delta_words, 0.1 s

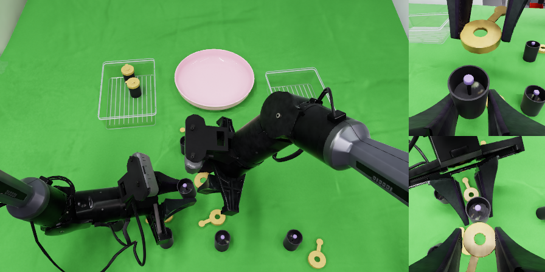R -2 542 289, -52 85 5, -2 -7 100, 31. L -32 598 292, 88 34 33, 32 7 -94, 27. Camera 688, 0 82 57, 100 0 0

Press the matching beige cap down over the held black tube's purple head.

R left 4 up 2 near 29 tipaway 1 ccw 7 tipleft 4 close 13 L right 26 near 26 tipaway 1 cw 5 close 14
